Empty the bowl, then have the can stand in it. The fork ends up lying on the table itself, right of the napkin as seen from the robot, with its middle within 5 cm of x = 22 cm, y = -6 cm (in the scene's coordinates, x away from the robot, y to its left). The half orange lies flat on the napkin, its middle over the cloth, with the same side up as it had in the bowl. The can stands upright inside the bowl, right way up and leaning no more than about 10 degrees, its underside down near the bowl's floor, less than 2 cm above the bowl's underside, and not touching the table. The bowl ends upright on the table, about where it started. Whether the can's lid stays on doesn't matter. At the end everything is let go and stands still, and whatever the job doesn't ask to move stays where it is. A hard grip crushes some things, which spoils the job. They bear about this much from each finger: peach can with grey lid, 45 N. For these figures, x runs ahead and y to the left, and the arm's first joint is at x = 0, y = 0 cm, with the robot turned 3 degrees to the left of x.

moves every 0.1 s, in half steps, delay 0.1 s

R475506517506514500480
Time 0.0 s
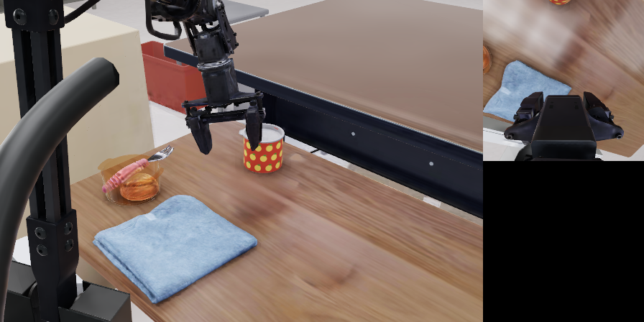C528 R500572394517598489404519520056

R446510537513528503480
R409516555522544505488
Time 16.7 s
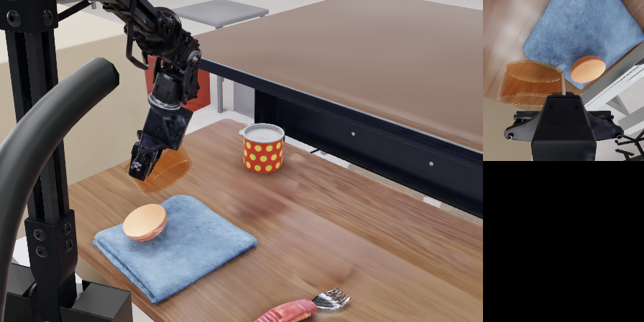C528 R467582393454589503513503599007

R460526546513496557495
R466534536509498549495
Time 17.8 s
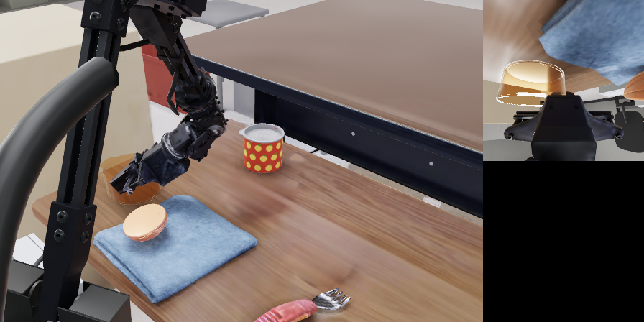C528 R458593402422562509510498599015

R498476499500498500540
R494446500502496499522
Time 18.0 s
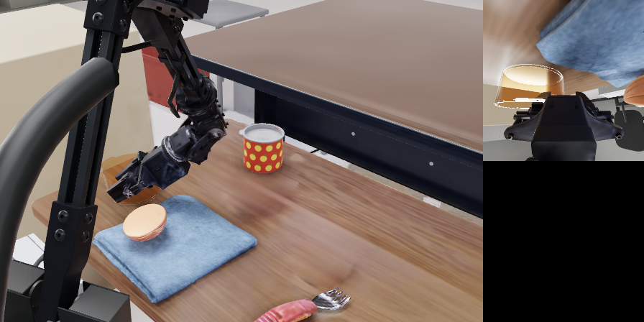C528 R458594401422562509511499599048

R509442485502494501509
R525448469505490503500
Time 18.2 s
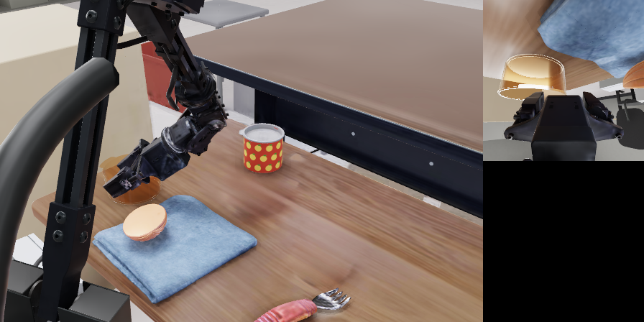C528 R458588401421561509510498600056

R556468446508490506500
R580480427511488510500
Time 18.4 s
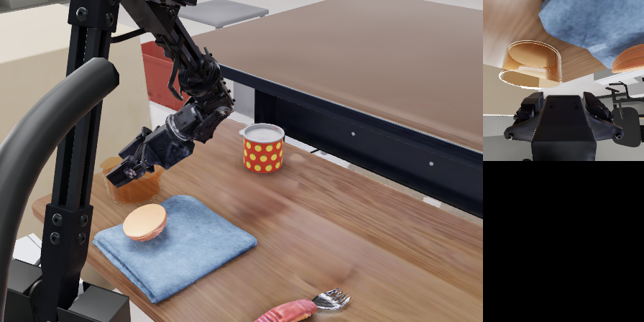C528 R463583398420559509506493600056

R586500417507488513500
R582510418506488515500
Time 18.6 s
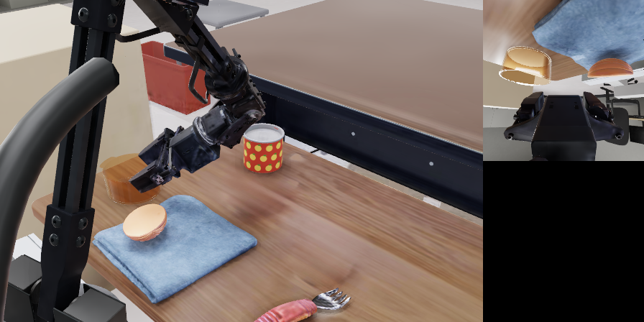C528 R473583390418557507501490599056

R557524433504492514500
R536534449503494510500
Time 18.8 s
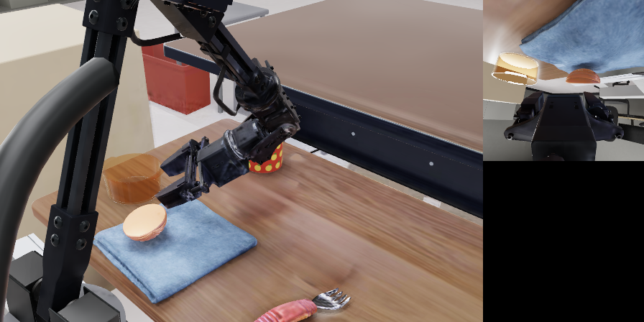C528 R480585384416554507499486599056

R499526471503494505500
R475512490502496501500
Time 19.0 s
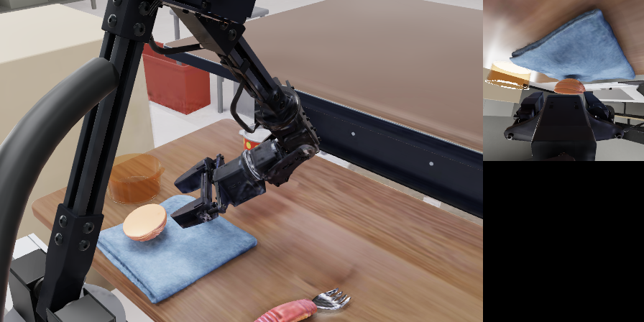C528 R482588380415552506497485599056

R476504496
R487502499
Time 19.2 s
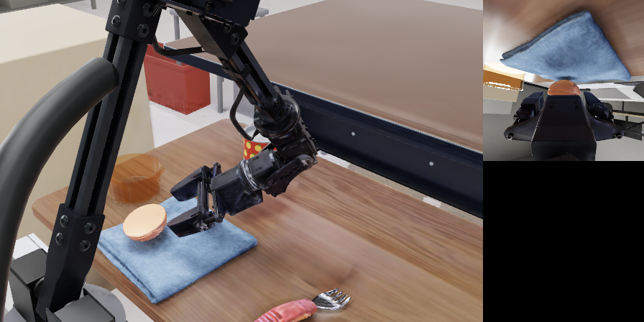C528 R480589379414551504496486599056

R492500500
R494500500
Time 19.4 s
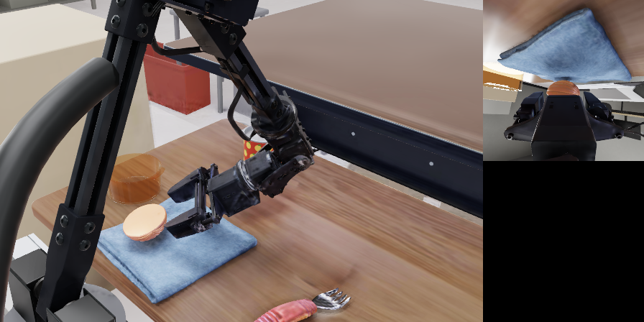C528 R480589379414551504496486599056

R494500500
R492500500
R494500500
hold
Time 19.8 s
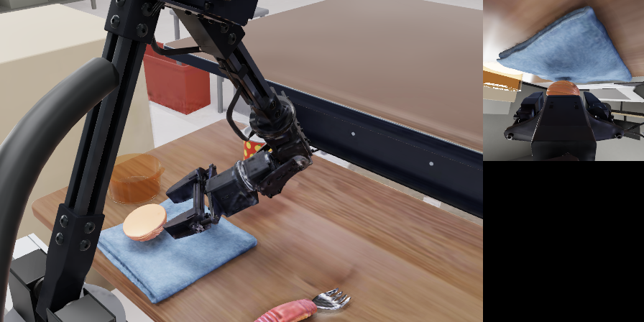C528 R479589379414551503496486599056

hold
hold
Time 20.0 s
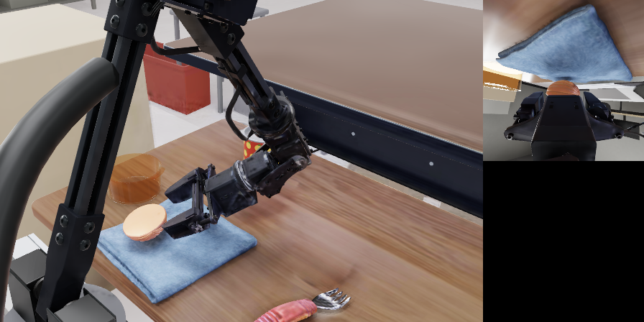C528 R479589379414551503496486599056

R487502499
R477504500
R475504498
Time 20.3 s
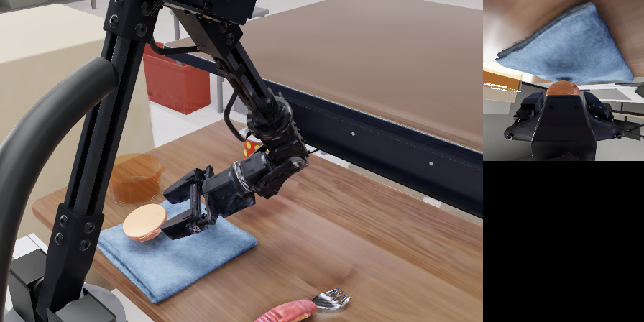C528 R477590379414551504496486599056

R479504499
R484502500
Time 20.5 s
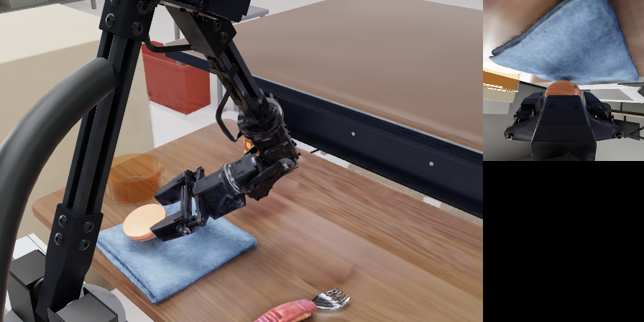C528 R475590379414551504496486599056

R485502500
R485502500
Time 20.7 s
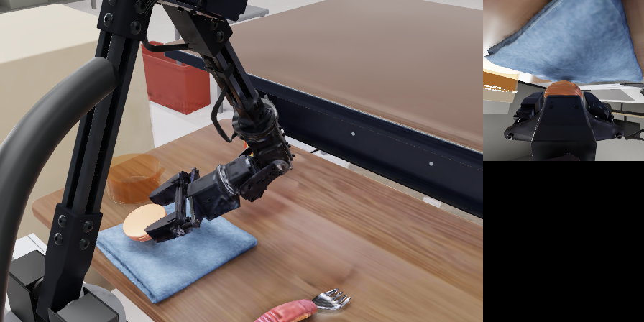C528 R473591379414551503496486599056

R485504500
R487502499
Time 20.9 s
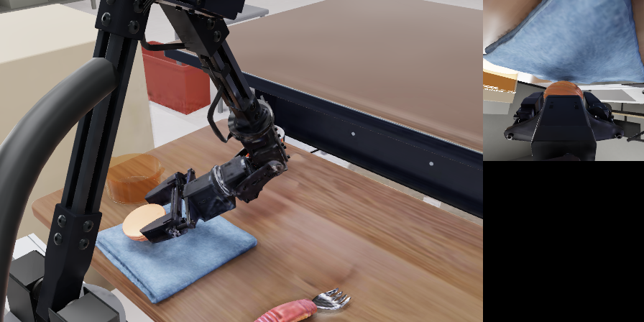C528 R472591379414551504496486599056

R494500500
hold
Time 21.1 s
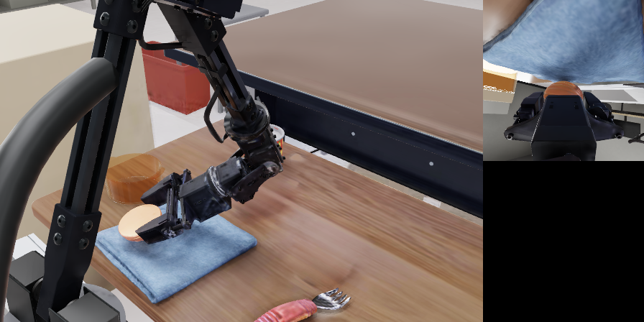C528 R471591379414551503495486599056

hold
hold
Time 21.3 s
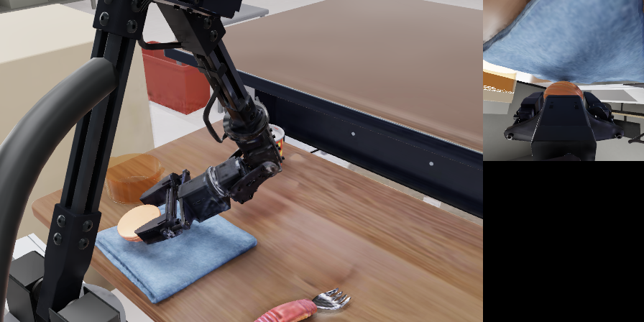C528 R471591379414551503495486599056

R500500500500500500460
R500500500500500500460
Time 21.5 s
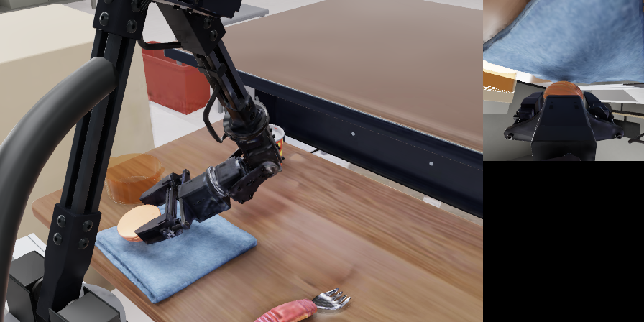C528 R471591379414551503495486599053

R500500500500500500460
R500500500500500500460
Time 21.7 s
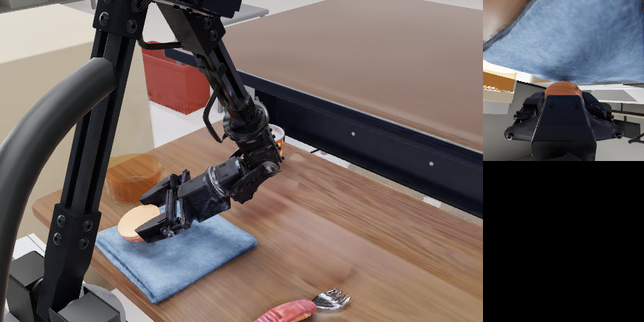C528 R471591379414551503495486599051

R500500500500500500460
hold
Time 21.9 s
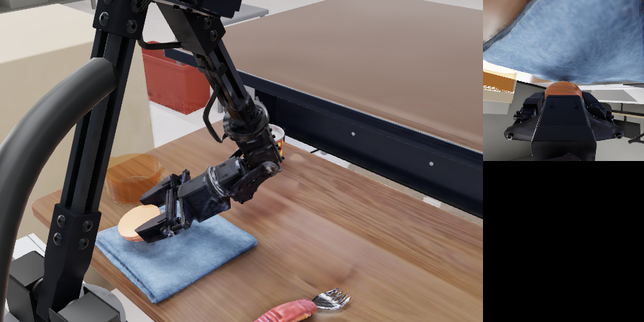C528 R471591379414551503495486599051

R499486498497502488490
R501474496493502475490
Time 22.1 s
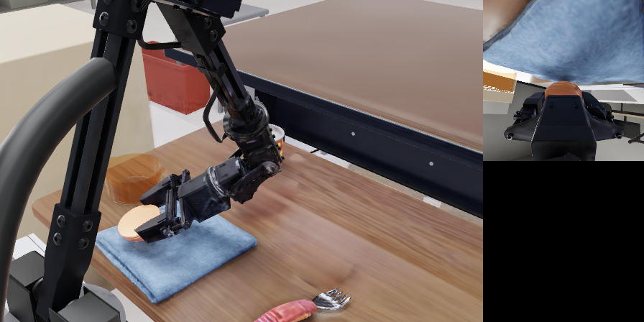C528 R471590379415553504497487599051

R503470497493500456490
R506476498494500446490
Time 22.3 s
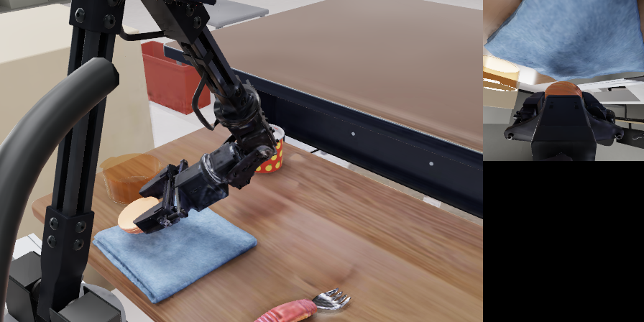C528 R471587380424564504497490599051

R504482501497500441490
R504486499496500439490
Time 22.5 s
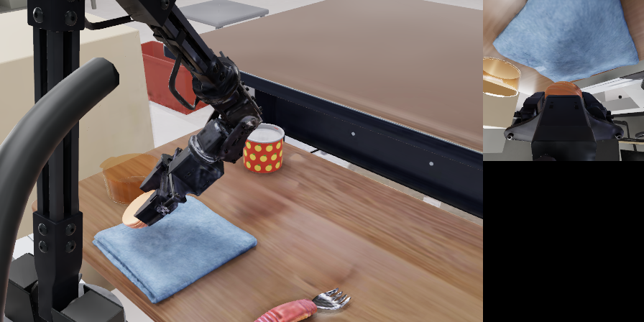C528 R472585380439579503496493600051

R504488499499500440490
R504488501501500440490
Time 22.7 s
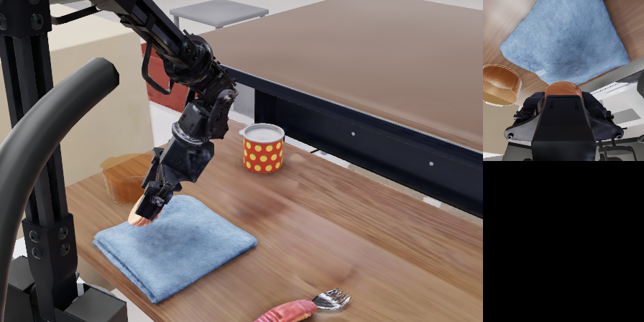C528 R473584380458591502496496600051

R504492501501500440490
R502494501503498439490
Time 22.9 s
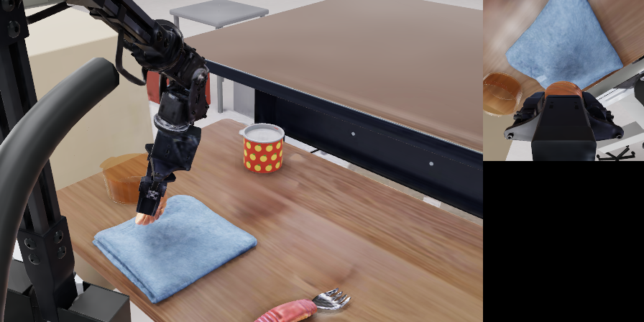C528 R474583380479598502497498600051

R502496501503496441490
R501496504503496441490
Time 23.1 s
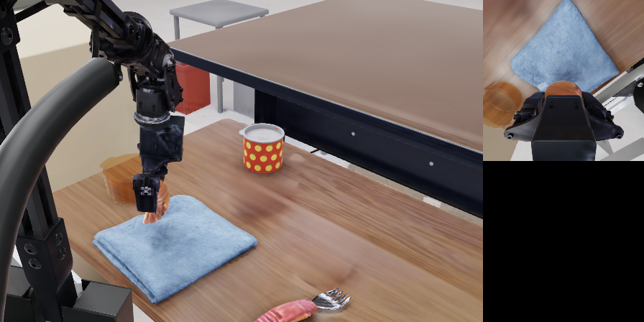C528 R474582380500600502497498600051

R502500499501496440490
R501504498497494441490
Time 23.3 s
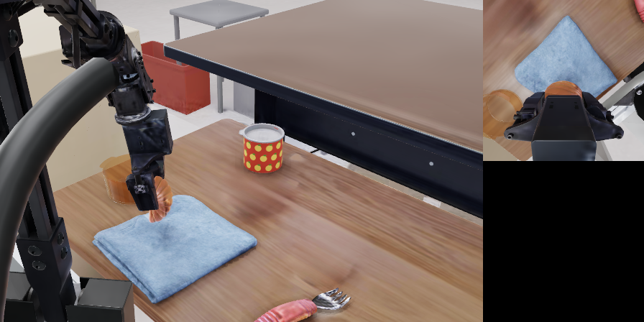C528 R475581381522597505497496600051

R503506495496496439490
R505506497498498436490
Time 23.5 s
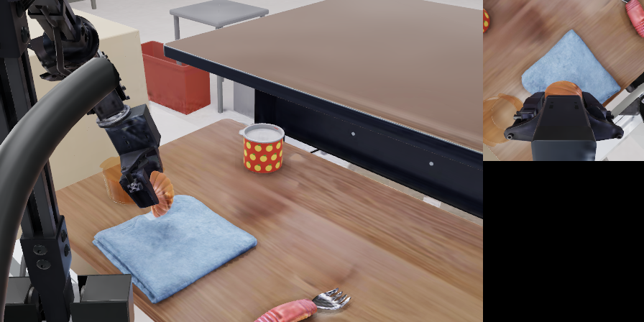C528 R475581381542591506496495600051

R503508497498496438490
R504510499498496438490
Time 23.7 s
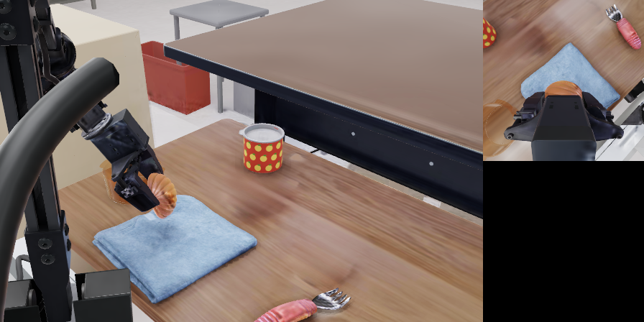C528 R475581381559580507495495600051

R502512501499498440490
R502512506502498444490
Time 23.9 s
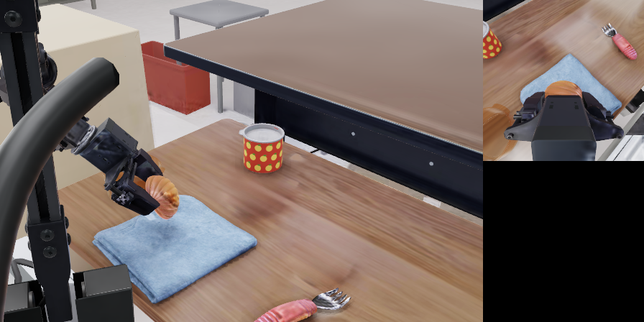C528 R475583381574567506495497600051

R502514506500498452490
R501514504500498461490
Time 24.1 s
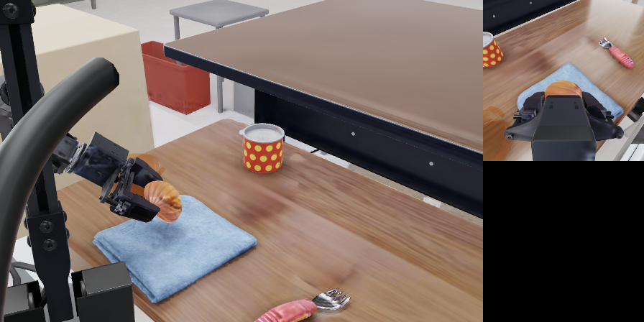C528 R476584380584553506494498600051

R502518501501500471490
R501520504501500479490
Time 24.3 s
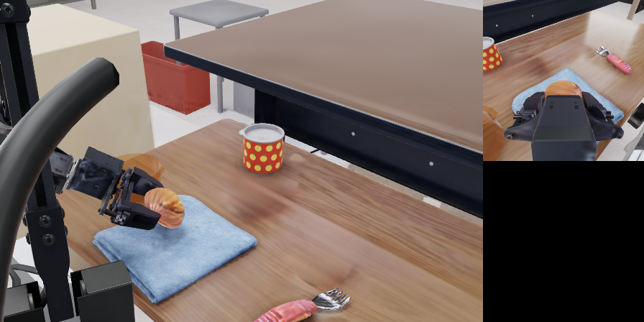C528 R476587379589545506494500600051

R500512506501500487490
R500502506500500494490
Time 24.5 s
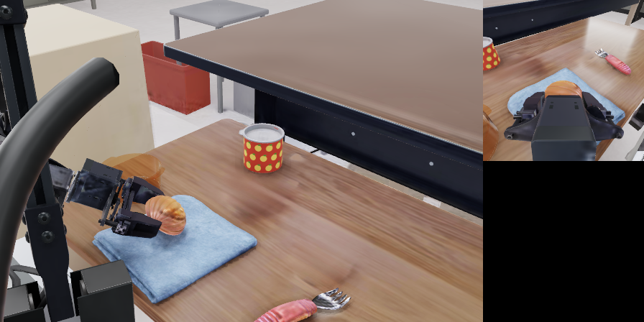C528 R476589379591541505494501600051

R500494508
R500494508
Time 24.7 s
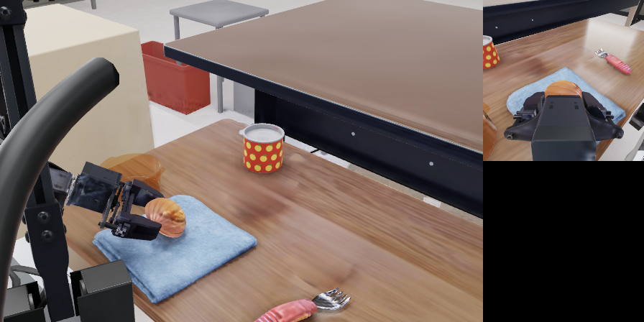C528 R476589379591541505494501600051

R500494508
R502494506
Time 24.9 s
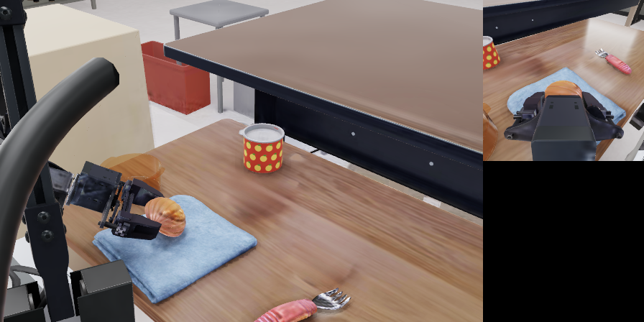C528 R476588380591541505494501600051

R499498504
hold
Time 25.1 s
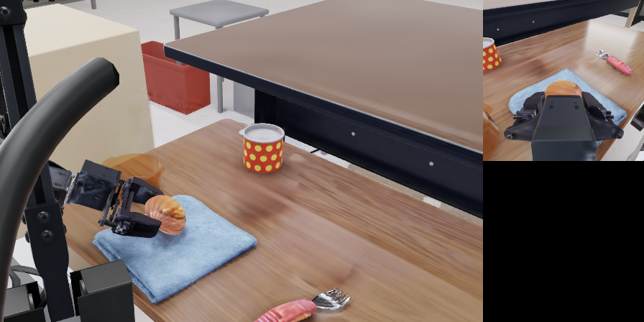C528 R476588380591540505494500600051

hold
hold
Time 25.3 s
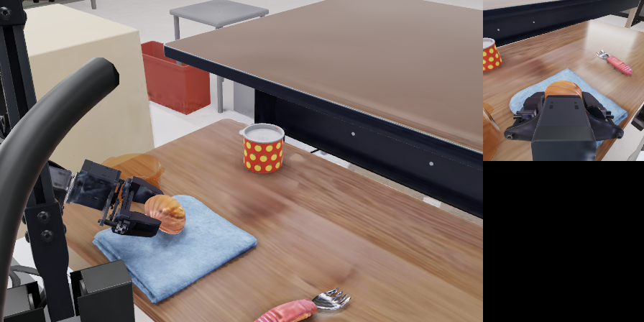C528 R476588380591540506494500600051

hold
R500500500502498499514
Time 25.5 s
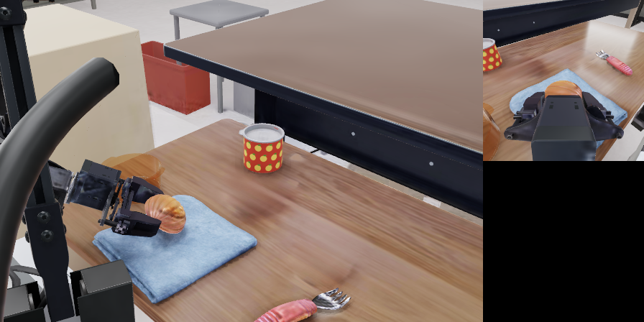C528 R476588380592540506494500600051

R500500500502498499507
R500500500500500500506
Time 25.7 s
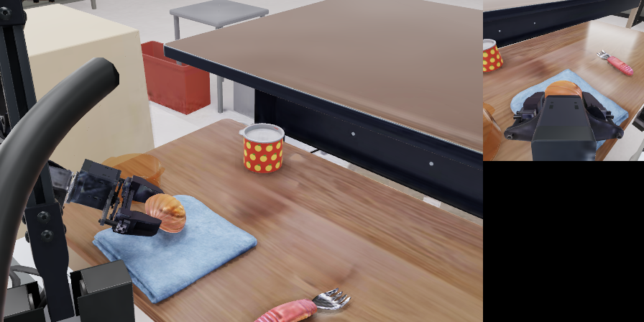C528 R476588380592540506493499600055

hold
hold
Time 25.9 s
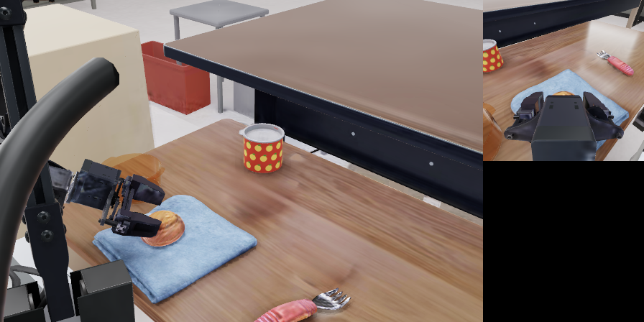C528 R476588380592540506493499600056

hold
R493476498499502502500
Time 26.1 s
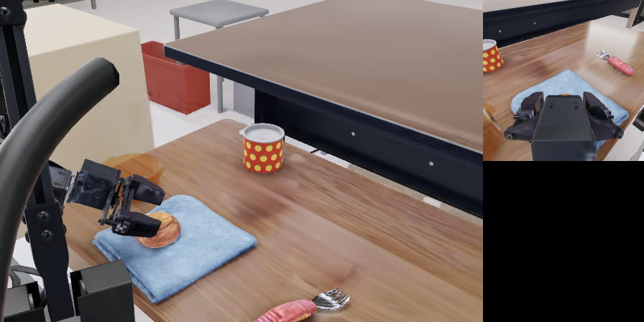C528 R476588380592540506493499600056

R485450498500504506500
R499438521509514520500
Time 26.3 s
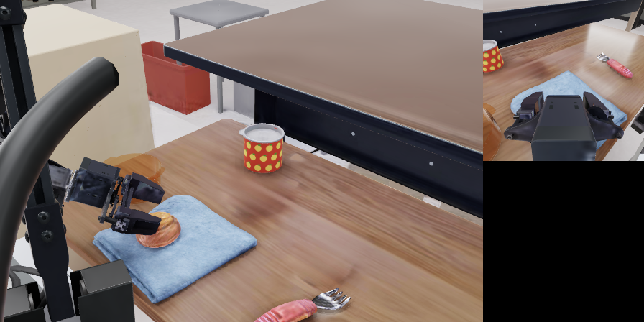C528 R475584380592539505493502600056

R519440540519524532500
R540458558523536541500
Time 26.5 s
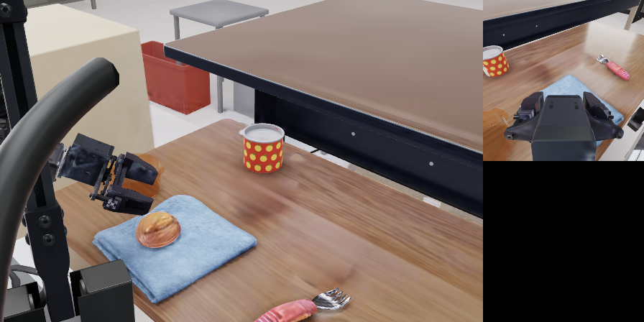C528 R475578384588548503499496600056

R553476567527542547500
R556496572527542549500
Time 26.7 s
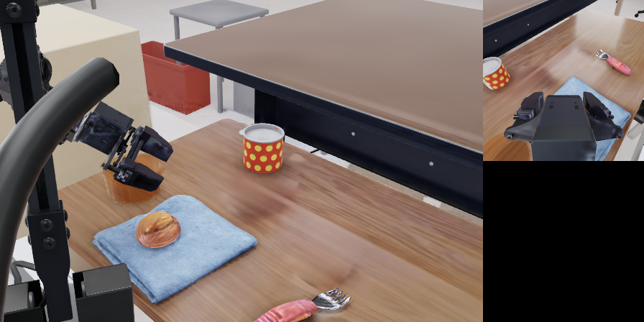C528 R480576390580560494515490598056

R556504572525542549500
R557506574525542549500
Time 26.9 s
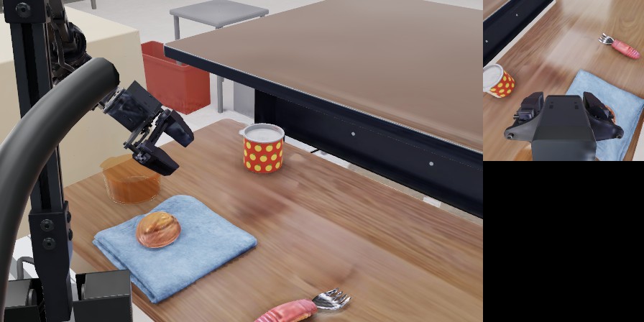C528 R484575396567574490531485594056

R557504576525542547500
R558502572525542547500
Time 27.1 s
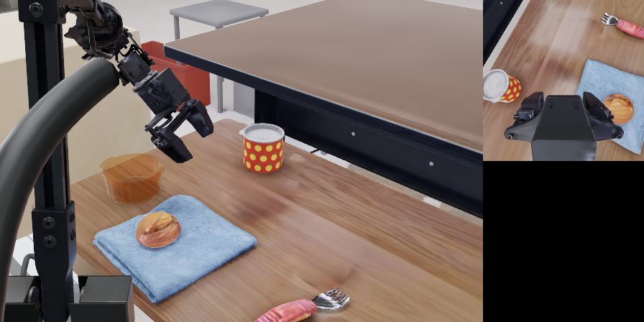C528 R488576403551585487547486587056

R560502571525542547500
R560500571524542545500
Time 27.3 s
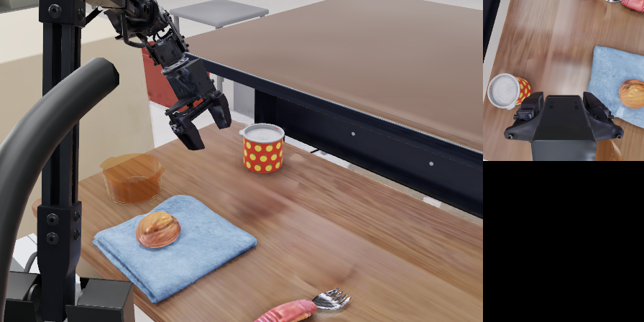C528 R493576411534593489561488578056

R560500569524542543500
R550500555518534537500
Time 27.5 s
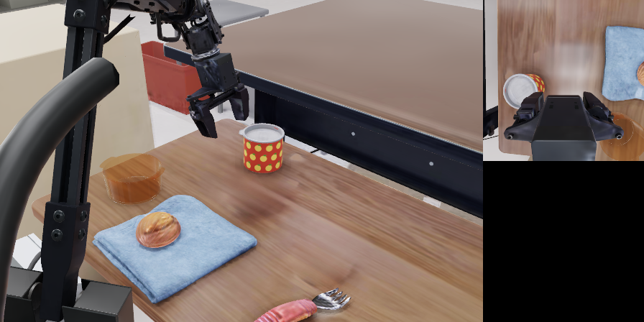C528 R497576418517598494573491568056

R545500544516528529500
R528518526509518518500
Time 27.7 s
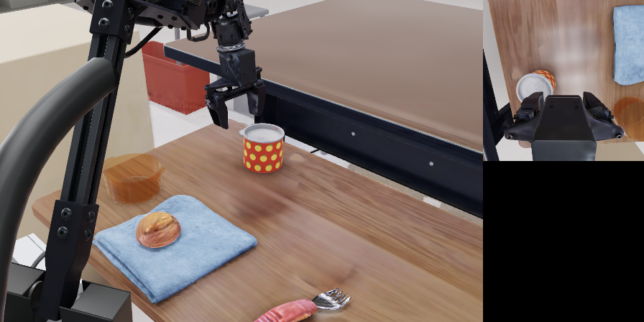C528 R501576423506600498580496560056

R518532512504508507500
R509522504
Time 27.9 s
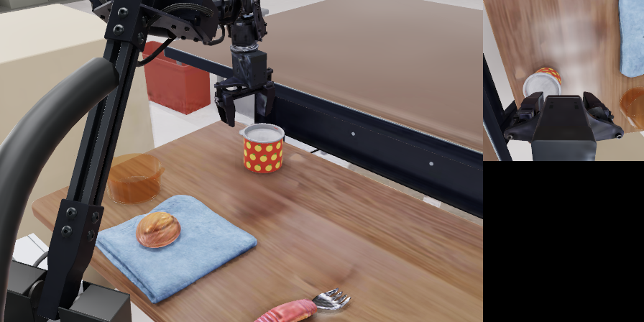C528 R502579423503600497582499558056

R504508501
R507500502
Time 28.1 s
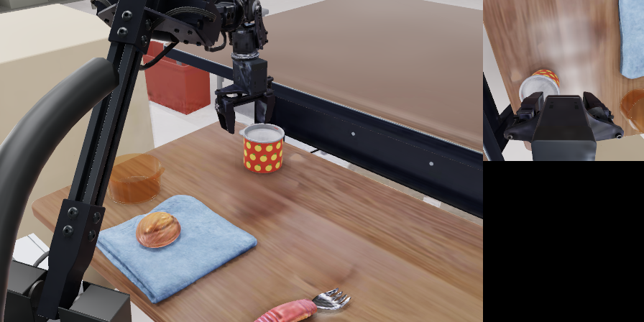C528 R502580423503600496582500558056

R507500502
R507500502
R507500502
